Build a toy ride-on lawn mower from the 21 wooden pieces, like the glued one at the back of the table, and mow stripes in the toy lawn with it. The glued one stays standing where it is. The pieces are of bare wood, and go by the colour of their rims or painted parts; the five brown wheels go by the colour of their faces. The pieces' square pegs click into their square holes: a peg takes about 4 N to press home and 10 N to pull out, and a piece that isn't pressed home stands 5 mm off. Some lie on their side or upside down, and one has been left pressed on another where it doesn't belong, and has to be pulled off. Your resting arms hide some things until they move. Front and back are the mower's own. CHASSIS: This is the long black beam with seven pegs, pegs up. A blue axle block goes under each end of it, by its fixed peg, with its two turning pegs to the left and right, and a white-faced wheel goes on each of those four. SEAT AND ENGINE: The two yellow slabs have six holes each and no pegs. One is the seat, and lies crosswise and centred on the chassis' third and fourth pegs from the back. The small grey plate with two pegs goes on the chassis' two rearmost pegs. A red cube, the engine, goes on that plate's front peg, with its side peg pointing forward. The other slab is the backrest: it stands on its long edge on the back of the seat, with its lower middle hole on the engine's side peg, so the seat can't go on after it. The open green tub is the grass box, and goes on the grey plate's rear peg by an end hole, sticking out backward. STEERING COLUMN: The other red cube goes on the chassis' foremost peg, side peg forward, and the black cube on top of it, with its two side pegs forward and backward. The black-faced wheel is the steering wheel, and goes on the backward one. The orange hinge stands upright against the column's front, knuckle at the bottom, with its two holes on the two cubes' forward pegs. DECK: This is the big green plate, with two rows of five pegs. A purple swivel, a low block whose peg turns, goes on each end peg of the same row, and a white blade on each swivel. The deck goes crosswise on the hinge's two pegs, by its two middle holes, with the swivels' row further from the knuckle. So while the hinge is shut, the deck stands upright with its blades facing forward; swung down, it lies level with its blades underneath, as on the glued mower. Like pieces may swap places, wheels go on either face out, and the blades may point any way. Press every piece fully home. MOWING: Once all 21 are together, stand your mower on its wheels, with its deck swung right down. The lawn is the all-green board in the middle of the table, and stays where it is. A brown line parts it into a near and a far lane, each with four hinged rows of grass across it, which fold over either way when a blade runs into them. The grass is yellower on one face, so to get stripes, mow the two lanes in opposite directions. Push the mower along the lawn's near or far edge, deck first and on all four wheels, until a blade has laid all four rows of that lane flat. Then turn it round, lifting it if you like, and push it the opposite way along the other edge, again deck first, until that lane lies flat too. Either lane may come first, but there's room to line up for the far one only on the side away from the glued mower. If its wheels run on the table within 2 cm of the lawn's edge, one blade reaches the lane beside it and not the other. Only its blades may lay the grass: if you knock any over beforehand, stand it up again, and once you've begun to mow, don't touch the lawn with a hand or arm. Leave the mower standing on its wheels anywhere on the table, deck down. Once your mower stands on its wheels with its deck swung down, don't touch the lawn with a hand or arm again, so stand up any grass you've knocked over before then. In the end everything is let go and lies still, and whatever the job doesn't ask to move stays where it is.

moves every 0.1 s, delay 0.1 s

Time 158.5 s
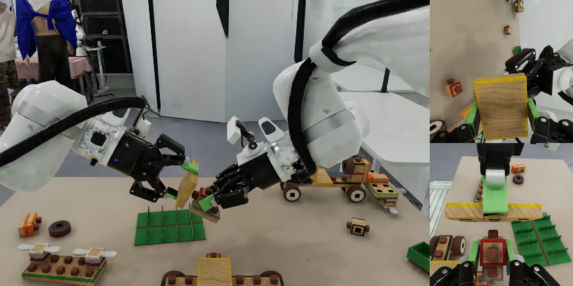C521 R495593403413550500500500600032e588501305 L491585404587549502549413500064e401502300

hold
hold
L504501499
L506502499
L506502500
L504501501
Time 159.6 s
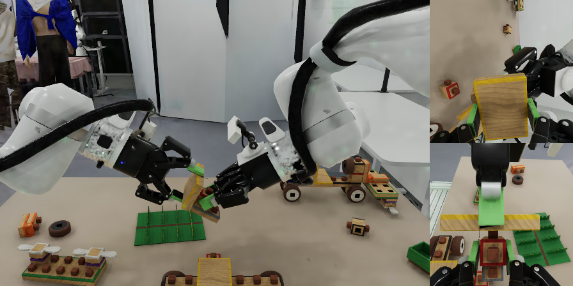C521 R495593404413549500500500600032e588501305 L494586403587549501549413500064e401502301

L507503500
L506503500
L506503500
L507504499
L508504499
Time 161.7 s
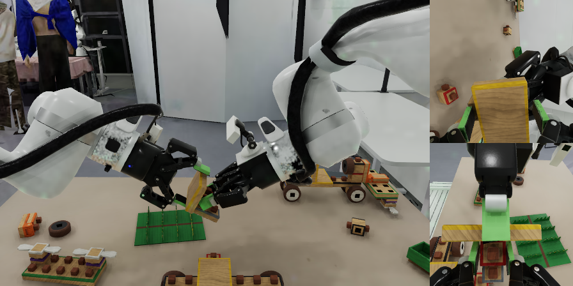C521 R494592403413549500500500600032e587501305 L496588404587549502549413499081e401503303

R501502497493504496490 L450505508512506507500
R499503493485510490490 L438516513517509510500
R497504490477516486490 L439522515520511511500
R497505488475519482490 L440527517520512512495
R498504490477519483490 L439526517519512512495
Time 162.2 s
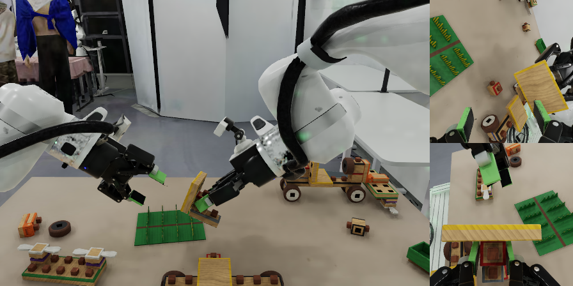C521 R493594400421562501520525595032e587501302 L469595411579561506560427468081e398502300

R501503495485513489490 L465515509510507507500
R499503493485516488490 L465515510511507507500
R500505492482521487490 L454520514516512511500
R498503492487516487490 L460516511510507508500
R497501492487518487490 L461516510509509507500
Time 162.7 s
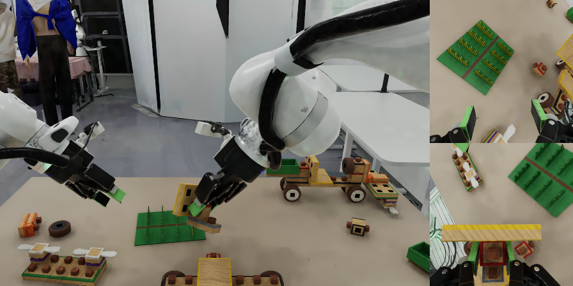C521 R492596396438578500555544571032e585501300 L445605417568572511563449441077e396502303

R502505493485522487490 L456518514515513511500
R500504494489517488490 L460516511510507508500
R497502493490520488490 L462517510509509508500
R500504492487524486490 L457517515514514512500
R499504493491517488490 L461516512509508508500
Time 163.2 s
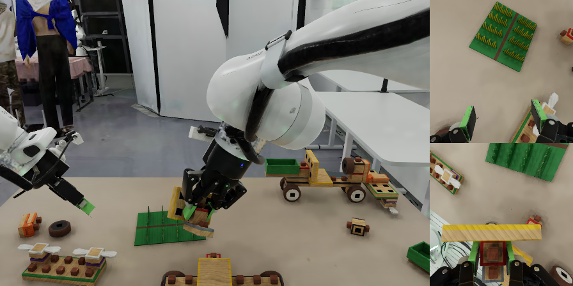C521 R492597391458591500587540530032e584501300 L422614424556581516554479419077e392504308

R497502494492520488490 L462517510508509507500
R501504493491527486490 L458516514512514512500
R499504493494519488490 L463514511508509509500
R496502493495521488490 L477510506503505504500
R501504493494530485490 L486505506505506504500
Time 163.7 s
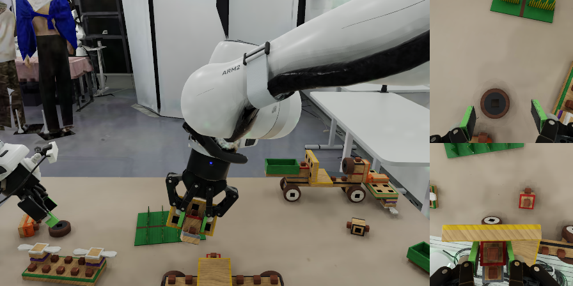C521 R491598388475597500597524495032e582502303 L405622429548586518543495410077e389505314

R498504490495534481490 L485505504503504504500
R495503489497535481490 L492504501
R499504491500535481490
R498504491502535481490
R497503490504534482490 L499500498
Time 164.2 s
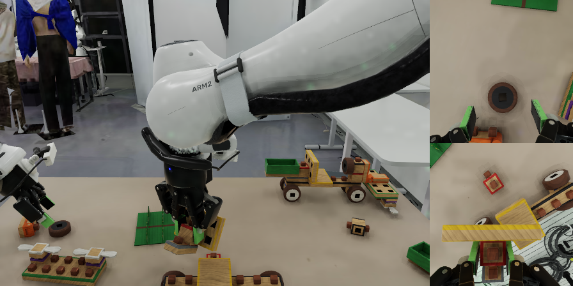C521 R490601382507600500577495437032e577505311 L401623430546587519539500408077e388506316

R497502491506533482490 L499500498
R498502492509533482490
R497503491510533482490
R497505491511529483490
R497507493512527484490
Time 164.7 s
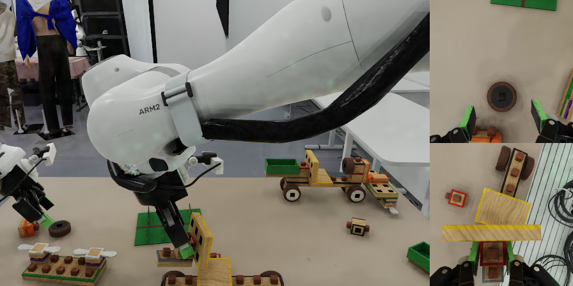C521 R489603376538593500523490403032e566512319 L401623430546587519539500408077e389506315

R498510496509518489490
R499511498505509494490
R502505502502504498490e493502496
R502501501e495500494
hold
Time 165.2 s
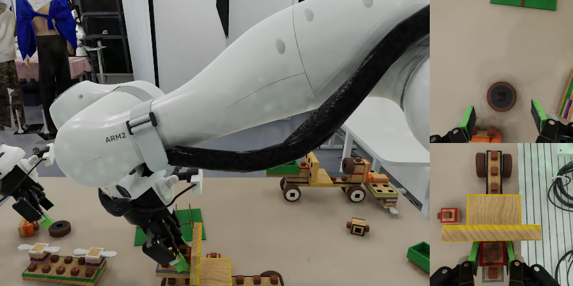C521 R488607374550587499498500400032e558518322 L401623430546587519539500408077e388506315

hold
R502500502
hold
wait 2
R503501500500500498490
R506503499500499497490
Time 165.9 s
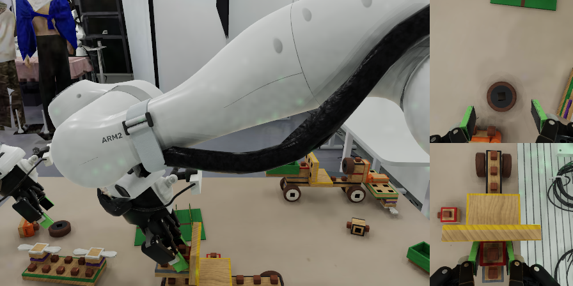C521 R488607374550587499499500400032e557518321 L401623430546587519539500408077e388506315

R507504500501499497490
R506504500501500497490
R504503501
R502503500e495499493
R500504501e495499491
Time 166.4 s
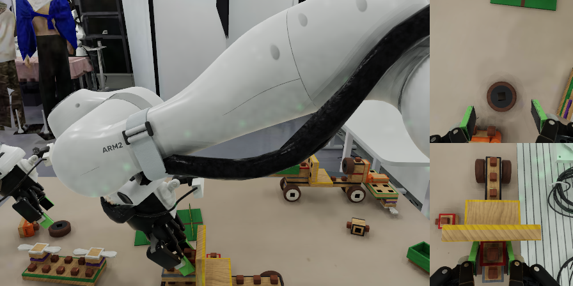C521 R491609374554584500499500400032e557518320 L401623430546587519539500408077e388506315

R499504499
R500504500
R501506501
R500507501
R500507501
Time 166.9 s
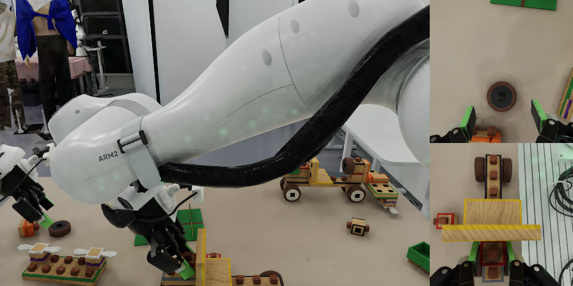C521 R491611373554584500499500400032e555518318 L401623430546587519539500408077e388506315

R500508501e496500494
R500510501e495500494
R500510501
R500509501
R501511500
